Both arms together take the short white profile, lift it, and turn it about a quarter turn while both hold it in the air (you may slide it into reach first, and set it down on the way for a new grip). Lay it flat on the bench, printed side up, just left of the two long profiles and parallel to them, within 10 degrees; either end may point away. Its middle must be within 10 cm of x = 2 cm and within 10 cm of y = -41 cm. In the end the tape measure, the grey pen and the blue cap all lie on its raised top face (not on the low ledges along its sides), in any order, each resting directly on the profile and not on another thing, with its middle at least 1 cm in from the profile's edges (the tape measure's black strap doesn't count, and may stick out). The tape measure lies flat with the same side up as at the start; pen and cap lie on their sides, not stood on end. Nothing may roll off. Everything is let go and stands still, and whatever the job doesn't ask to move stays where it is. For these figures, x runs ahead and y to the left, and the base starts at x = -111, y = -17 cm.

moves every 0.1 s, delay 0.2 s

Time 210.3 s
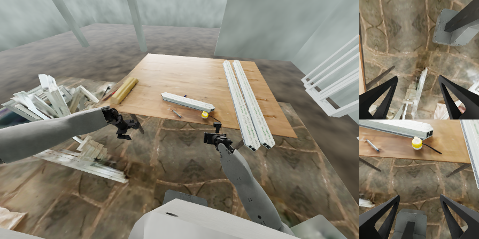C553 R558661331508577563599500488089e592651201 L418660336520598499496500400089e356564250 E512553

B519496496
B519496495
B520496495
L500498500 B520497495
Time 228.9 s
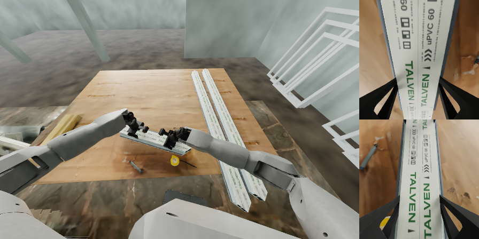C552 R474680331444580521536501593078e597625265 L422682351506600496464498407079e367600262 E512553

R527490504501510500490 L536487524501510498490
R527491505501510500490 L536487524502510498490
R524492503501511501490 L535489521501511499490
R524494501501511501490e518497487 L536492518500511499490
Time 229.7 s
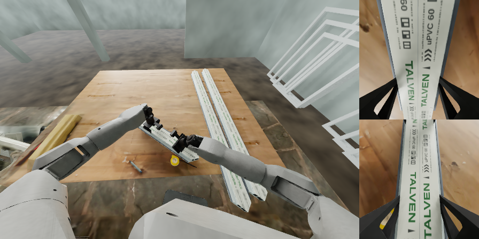C552 R492680330452581534560501580078e608629252 L447682363506600494441498419079e385613277 E512553

R522493502501510501490e516492493 L535490516500510500490e523498525
R522493502501510501490e518487498 L536492515500510500490e523496525
R524490506502509500490 L536488520501509499490
R524487509503510499490 L538484523502509498490
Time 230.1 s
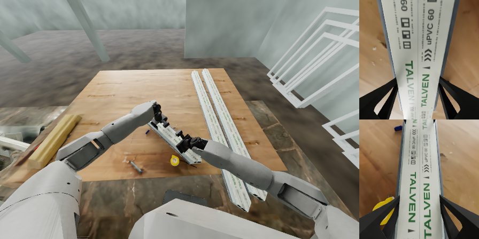C552 R499681329456580541571503570078e611631246 L460683368503600492429497430079e396615286 E512553

R522490507502510500490 L537486520501510499490
R520493504501510501490e513490497 L535491515500510500490
R520494503501510500490e515487501 L536492513500510499490e526492522
R522491506501509499490 L538491514500509499490e526489523
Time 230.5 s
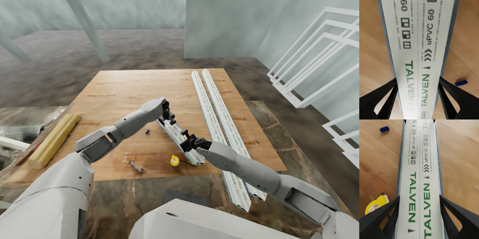C552 R507680331464580548581501559078e615630243 L474681375504600493420499441079e407615294 E512553

R523488510502509499490 L538484520501509499490
R522488510503510500490 L538482520502510499490
R521492506502510500490e510492496 L538487515501510499490
R520493505501510501490e510491498 L538492511500509500490
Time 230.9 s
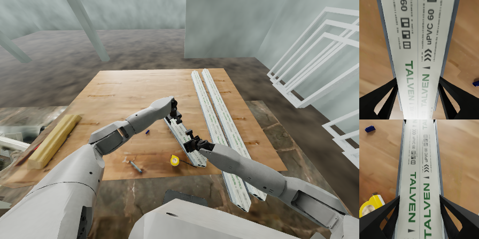C552 R515679332471580552588500548078e618629240 L488681380504600493412500452079e418614301 E512553

R521494505501509500490 L538493511500509500490e532488519
R522491509502509499490 L539489514500509499490e532485519
R522489510502510499490 L539483517501509499490
R520490509502510500490 L538485515501510499490
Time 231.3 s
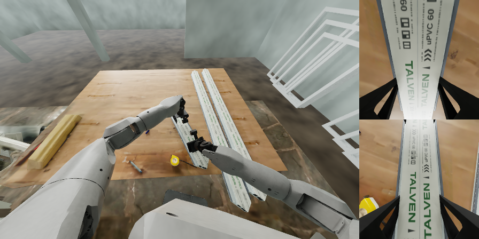C552 R522681331478581555593501536078e620628238 L502683383502600491407499464079e431613306 E512553

R520492507502510500490 L538489512501509499490
R521492508502510500490 L540492510500509499490
R521492508501510500490 L541492509500510500490
R520497509502509500490 L540496510501509500490
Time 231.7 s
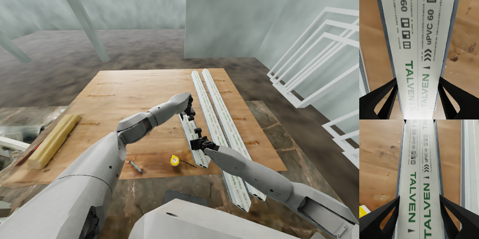C552 R528680333486580558597501523078e621630235 L516682387501600491403499477079e445610311 E512553

R518503509502508500490 L536499510501508499490e540484508
R513501508501505499490e496505492 L524497507501505499490e525485507
R509504507501503499490e494506492 L512501506
R504508507 L506507504
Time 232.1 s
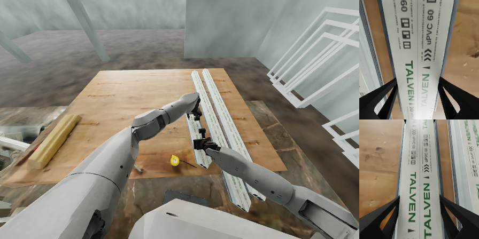C552 R535683335493581559599501512078e620631232 L529684389500600491401499488079e459607313 E512553

R502512504 L503512502500501500490
R504508504 L503509501
R504504505e494505494 L503504502
R503502506e493506493 L503502502
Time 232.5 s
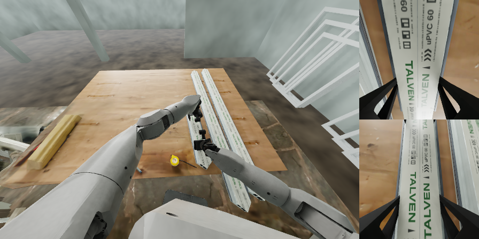C552 R536689335494581559599500511078e618634229 L529690390501600491401500489079e464607313 E512553

R502502505 L502501502
R502502503 L501502501
R504500505 L501500502
R503500505 L501500502e503492503
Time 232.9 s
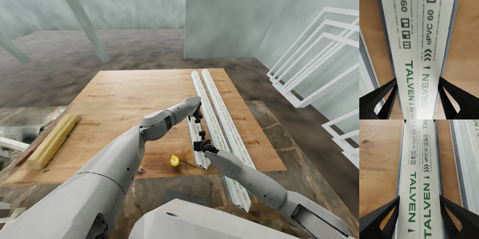C552 R536692335494580560599500510078e616636227 L530693390501600491401500490079e467607312 E512553

R501500504e494504495 L501501502e503492504
R501500503e493505493 L501500502
R501499503
R501498502501501500514 L501500499500500500514
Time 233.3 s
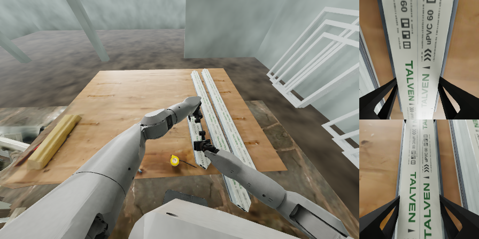C552 R536692336494580560599500510078e615637226 L530693391501600491401500490079e468606313 E512553

R501498503501501500513 L502500499500500500512
R501498503501500500511 L502500499500500500511
R503496503 L501498499
R505496504 L499498500
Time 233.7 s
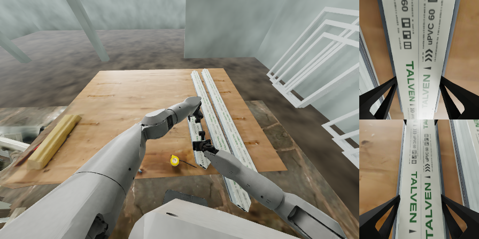C552 R535693336493580560599500511089e614638225 L531693391501600492401500490089e468606313 E512553

R503497503 L498498500
R502497502 L499498500
R502497501
R502498500
R501498500
R500498500
R499498500
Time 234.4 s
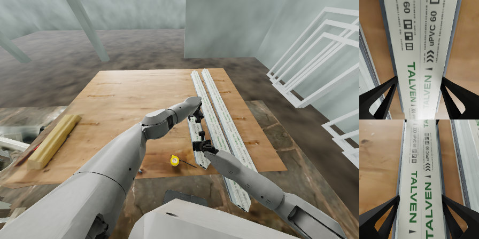C552 R535693336493580560599500510089e614638225 L531693391501600492400500490089e468606313 E512553

R499498500
R499498500
R500498500
R500498500
R500498500
hold
R499498500
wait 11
R500498500
hold
R501485500 L500485500
R501471500 L500471500
R500464501 L500465502
R501466502e499499499 L498465506
R499475499500499500500e499500498 L489472502501493498500
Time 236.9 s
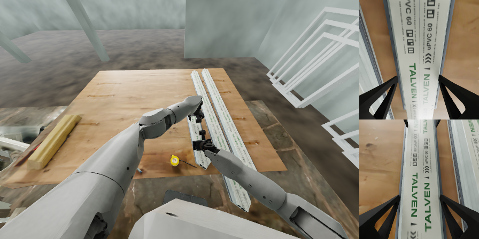C552 R535685336493579560599500510089e614637225 L531687389500600491400499491089e463605314 E512553

R496482496500498500500 L480478497500486497500
R490493487498493500500 L470488493499482497460
R490494486499491500500 L462498492499481499460
R493495488500491500500 L463501490499480498470
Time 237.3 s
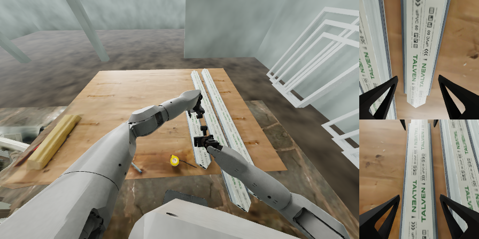C552 R533677335490579560599501515089e616636226 L525676389506600492404503471065e449604314 E512553

R494496489500492499500 L466500490499481498491
R493495490500492499500 L468498490499481497500
R491494490500491500500 L468498491500481497500
R492495489500491500500e514485506 L468499491500480498500
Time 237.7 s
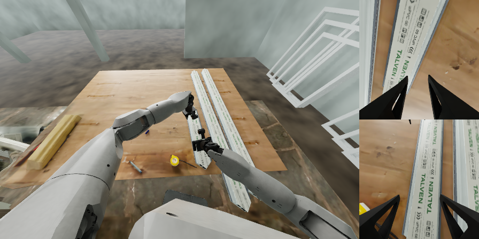C552 R529677329483580558596501527089e619634225 L513676385511599493416506446044e433607311 E512553

R494496490501492499500e515484508 L467500491499480498500e462500486
R495494492501492499500 L469500490499481497500e463500485
R494493493501492500500 L468498492500481497500
R493494491501491500500 L467498492500481497500
